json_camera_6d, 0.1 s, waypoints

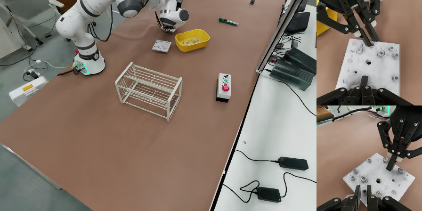R 82 -625 1458, -22 -20 95, 96 -23 17, 16. L 122 -687 1508, -19 90 39, -93 -29 23, 0. Camera 869, -1 -59 -81
{"right": {"position": [0.082, -0.625, 1.458], "rotation": [-0.182, -0.952, -0.246, 0.958, -0.228, 0.173], "gripper": 0.016}, "left": {"position": [0.122, -0.687, 1.508], "rotation": [-0.318, 0.319, -0.893, -0.929, -0.294, 0.226], "gripper": 0.000}}

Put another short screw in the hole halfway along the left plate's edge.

{"right": {"position": [0.082, -0.624, 1.458], "rotation": [-0.182, -0.952, -0.247, 0.958, -0.229, 0.174], "gripper": 0.014}, "left": {"position": [0.122, -0.688, 1.516], "rotation": [-0.319, 0.331, -0.888, -0.928, -0.299, 0.222], "gripper": 0.000}}
